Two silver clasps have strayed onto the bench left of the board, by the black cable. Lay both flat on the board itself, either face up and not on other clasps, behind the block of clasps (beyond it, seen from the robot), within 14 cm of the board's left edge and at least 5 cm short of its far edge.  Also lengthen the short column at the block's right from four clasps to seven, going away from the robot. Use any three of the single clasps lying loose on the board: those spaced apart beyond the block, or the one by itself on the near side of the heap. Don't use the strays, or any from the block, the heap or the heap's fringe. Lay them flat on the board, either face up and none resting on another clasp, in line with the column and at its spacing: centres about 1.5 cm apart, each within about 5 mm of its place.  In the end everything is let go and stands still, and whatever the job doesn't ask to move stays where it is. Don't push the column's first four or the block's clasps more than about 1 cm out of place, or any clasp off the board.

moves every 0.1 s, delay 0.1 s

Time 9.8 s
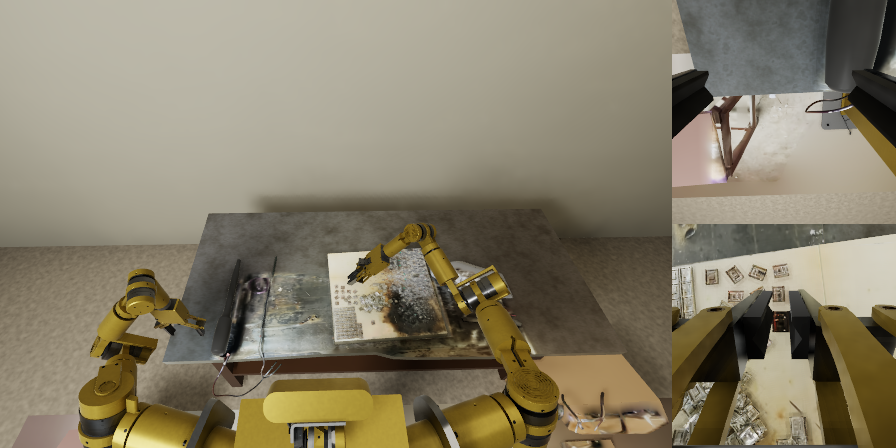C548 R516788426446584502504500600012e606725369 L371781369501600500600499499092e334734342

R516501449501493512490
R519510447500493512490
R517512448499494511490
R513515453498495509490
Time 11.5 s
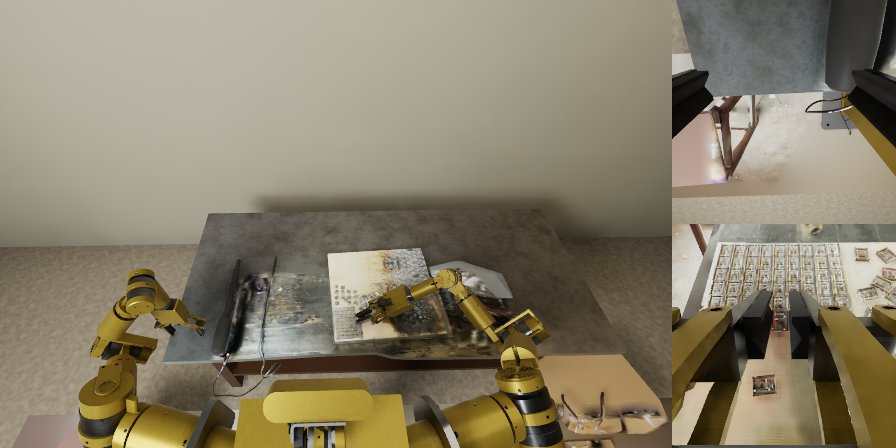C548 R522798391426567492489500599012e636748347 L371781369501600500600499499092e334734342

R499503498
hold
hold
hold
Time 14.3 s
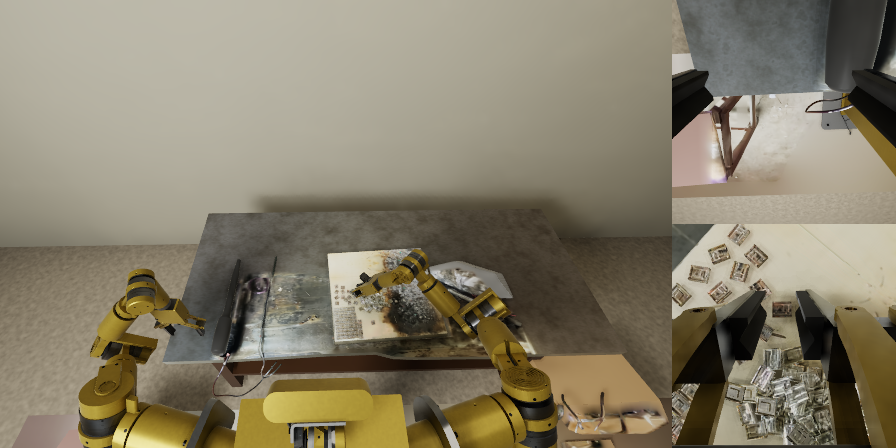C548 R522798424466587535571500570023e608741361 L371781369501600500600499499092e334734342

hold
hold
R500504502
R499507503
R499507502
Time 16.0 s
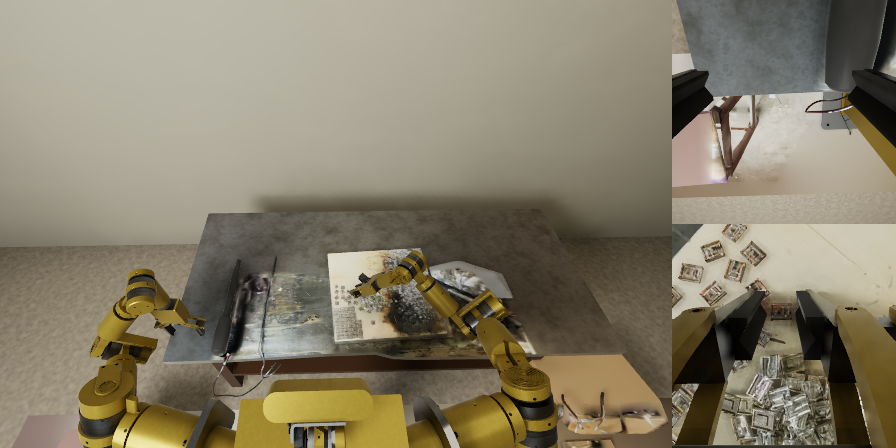C548 R521801425466587535571499570023e607742360 L371781369501600500600499499092e334734342

hold
R500500500500500500476
R500500500500500500476
R500501500500500500486
R500501500500500500486
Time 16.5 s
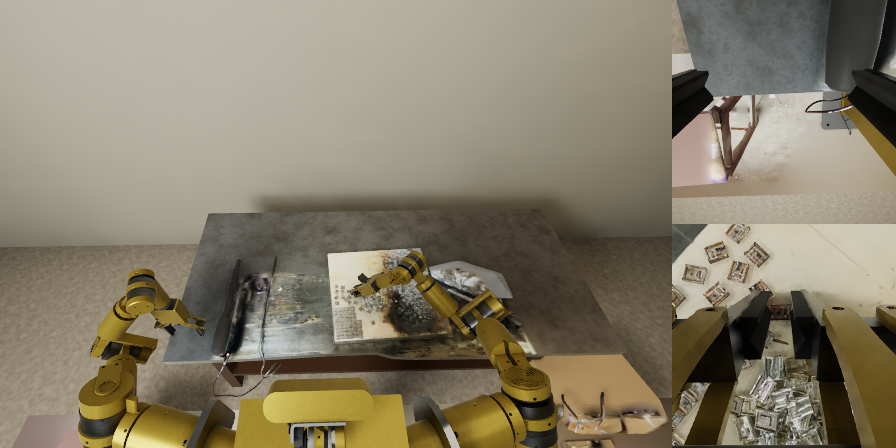C548 R520800425466587535571500570015e607742360 L371781369501600500600499499092e334734342

R501500500500500500486
R501497500
R500495500
R500490500
R500486500
R500487501
R500490501
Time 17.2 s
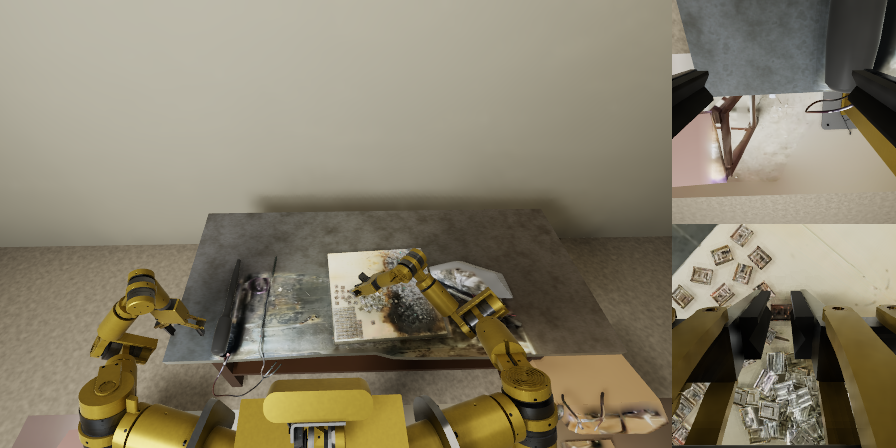C548 R521797424466588534571500570015e607740361 L371781369501600500600499499092e334734342

R500495501
R499498501
hold
hold
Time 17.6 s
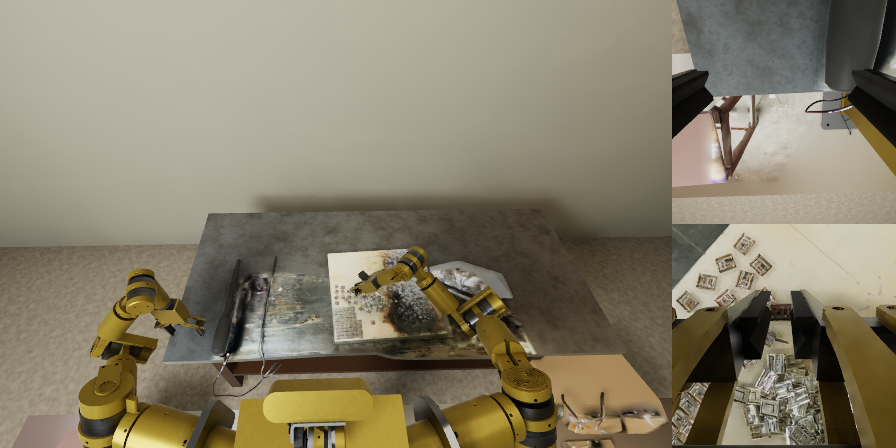C548 R521795424466587535571500570015e606739362 L371781369501600500600499499092e334734342

hold
R501495500499501500490
R501490499499503499490
R502487490497509497490
R502486480494514495490
R501488472490519493490
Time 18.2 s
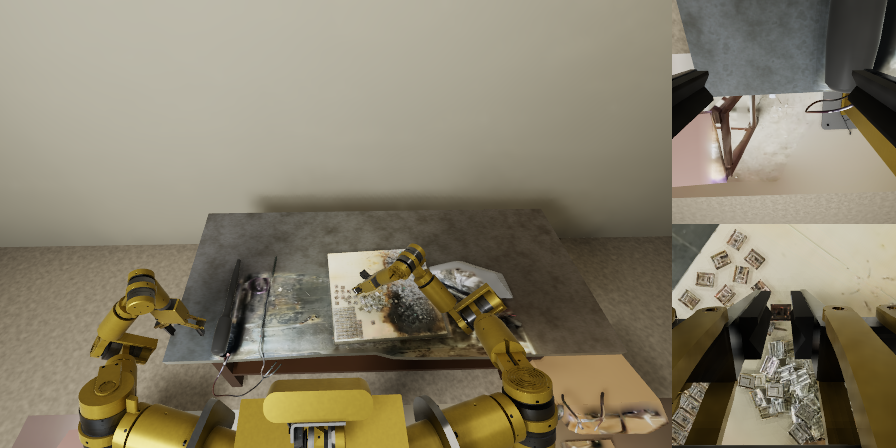C548 R524792421473590534579500562015e602737363 L371781369501600500600499499092e334734342

R501492467487523493490
R499497466486523494490
R499502467486523495490
R499506470488520497490
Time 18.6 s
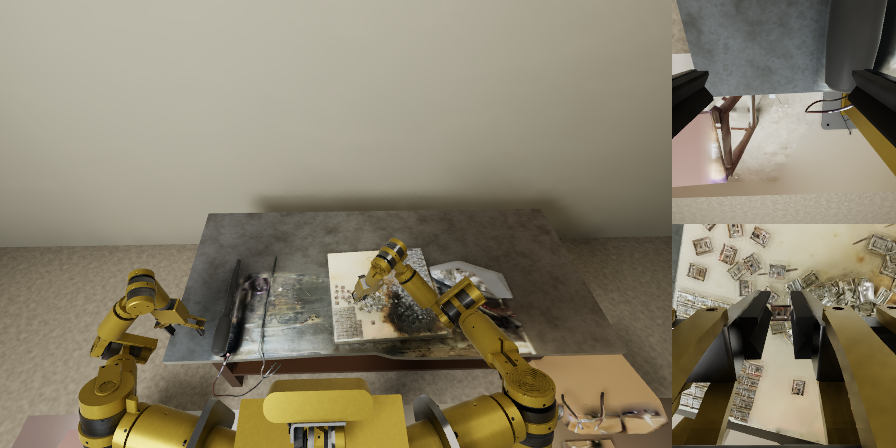C548 R527791407495598520596500526015e586731364 L371781369501600500600499499092e334734342

R498509473490516499490
R497513480493510500490
R496516486496506500490
R497513492498503499490
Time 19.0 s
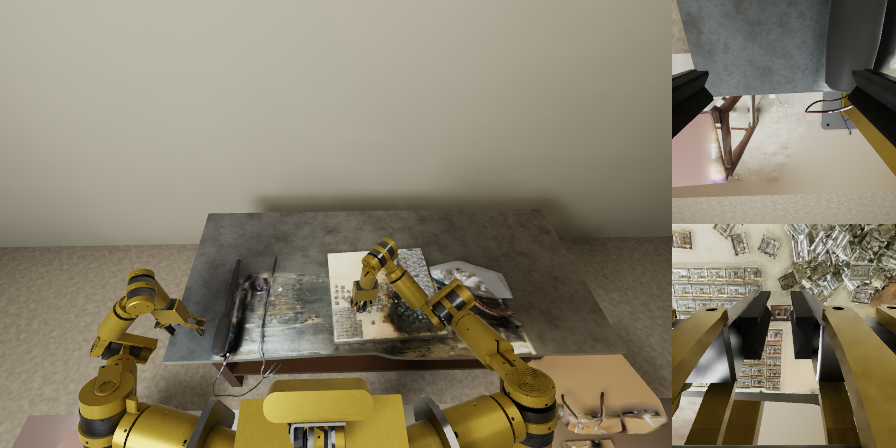C548 R526795399499599511599500510015e580731363 L371781369501600500600499499092e334734342

R497509495
R498505498
R499502499
hold
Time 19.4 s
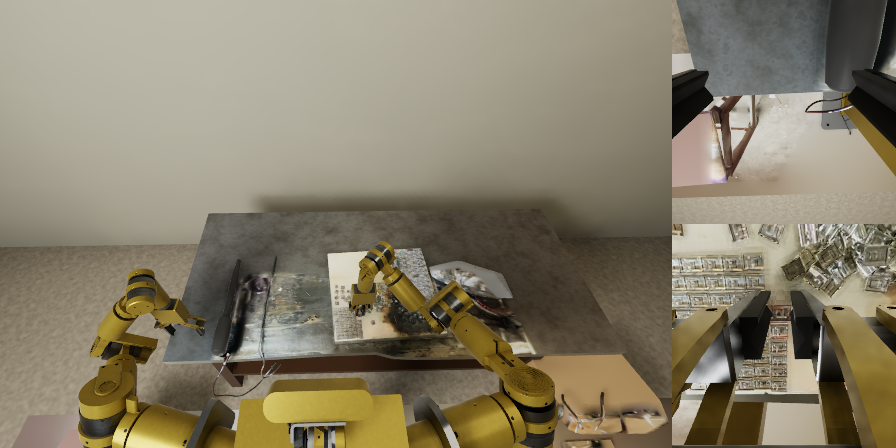C548 R525798397499600509600500509015e579733361 L371781369501600500600499499092e334734342

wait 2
R500503499
R499506498
R499506498
R499504498
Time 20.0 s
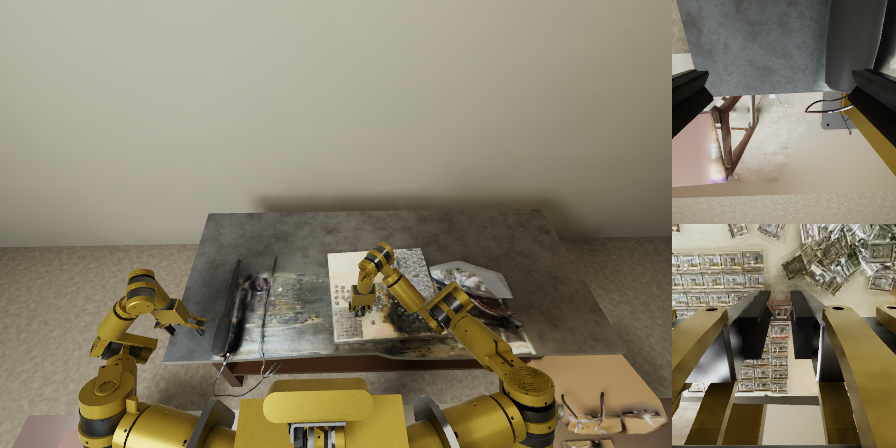C548 R525800397499600509600500509015e579734361 L371781369501600500600499499092e334734342

R499502499
R500502500
R500501500
hold
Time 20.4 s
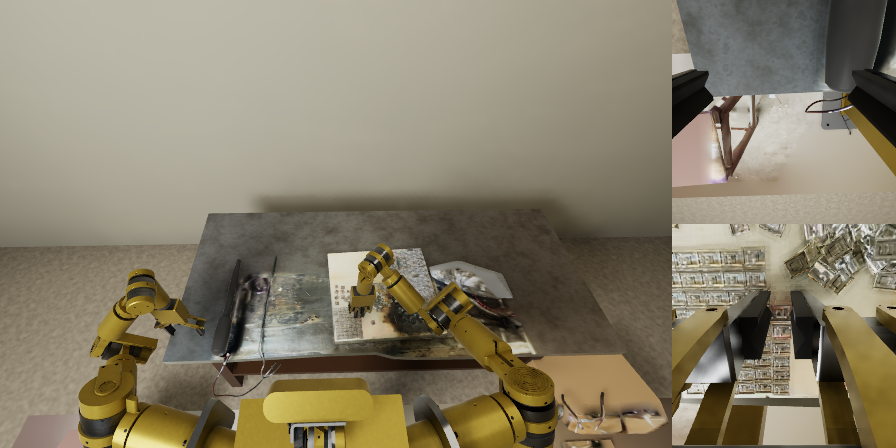C548 R525800396499600509600500509015e579734361 L371781369501600500600499499092e334734342

hold
hold
R500500500500500500514
R500500500500500500509
R500500500500500500508
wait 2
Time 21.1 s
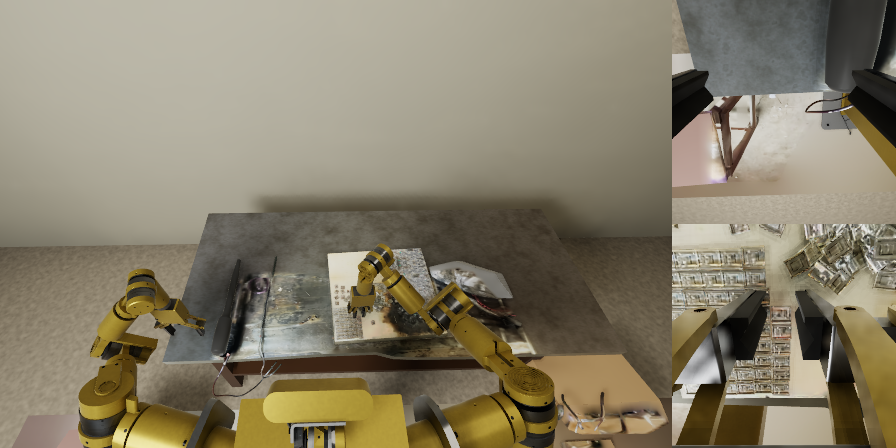C548 R525800396499600509600500509022e579734361 L371781369501600500600499499092e334734342

hold
R500494500
R500488500
R510482496503497501500
R521477492506494501500
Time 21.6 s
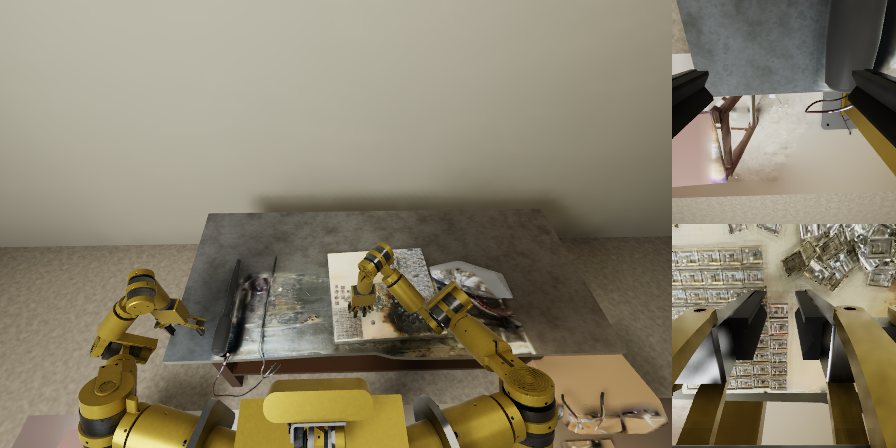C548 R525796395498599510599501511022e581734361 L371781369501600500600499499092e334734342

R531488490508492501500
R535499489508491501500
R526513494505495500500
R514521501503498500500
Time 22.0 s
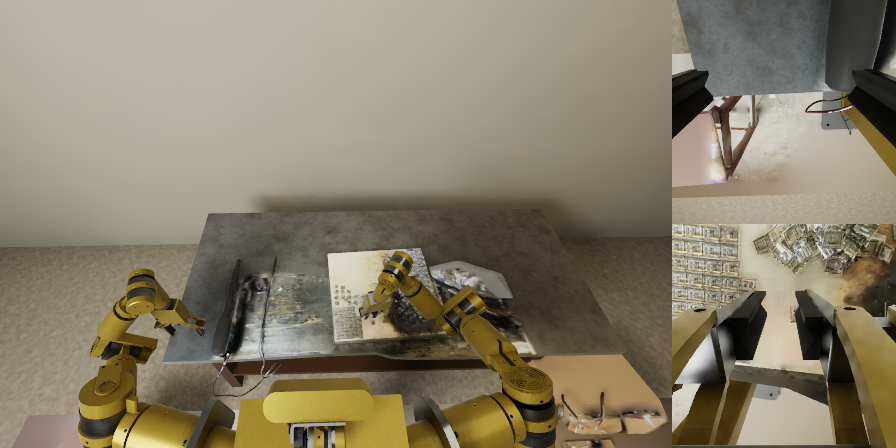C548 R537794392495598520598500521022e592739361 L371781369501600500600499499092e334734342

R506518501
R501511500
R501505500
hold
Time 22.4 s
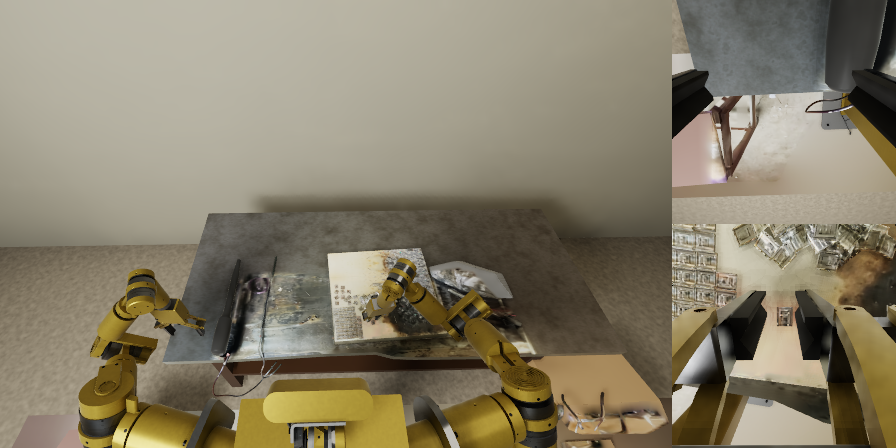C548 R537798392494598521597501523022e596742359 L371781369501600500600499499092e334734342

hold
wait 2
R500504501
R501507502
R501507501
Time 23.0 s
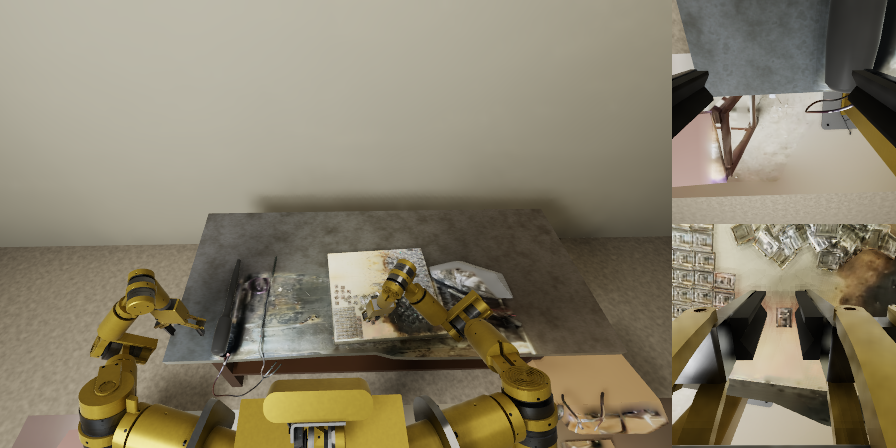C548 R537800392494598521597501523022e596743359 L371781369501600500600499499092e334734342

R501505501
R501503501
hold
R500501500500500500477
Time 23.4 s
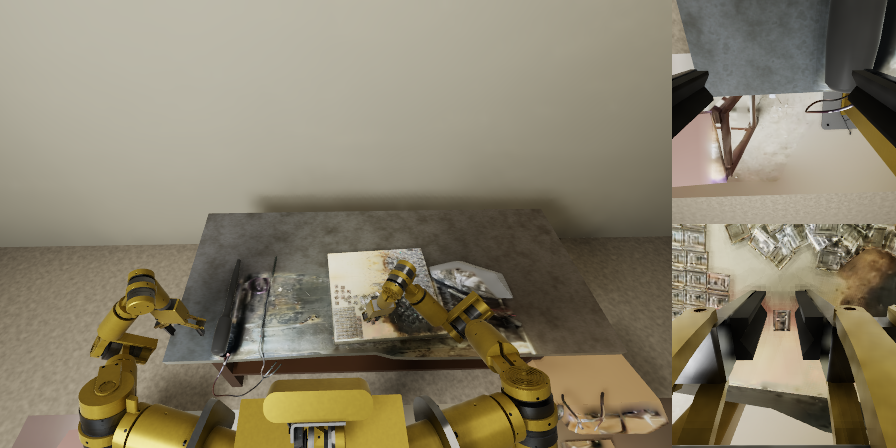C548 R538801393494598521597501523022e597744358 L371781369501600500600499499092e334734342

R500500500500500500477
R501499500500500500485
R501500500500500500489
R501500499500500500489
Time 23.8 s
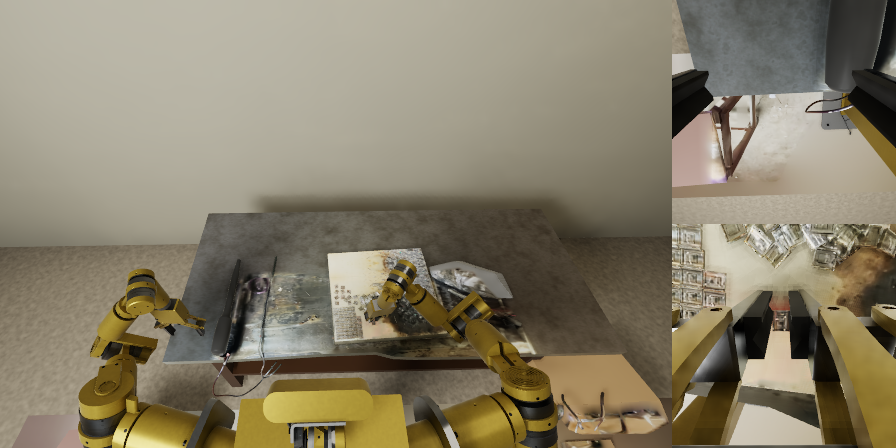C548 R538801393495598521597500522012e597744358 L371781369501600500600499499092e334734342

R500500500500500500489
R500497500
R500493500
R499489500
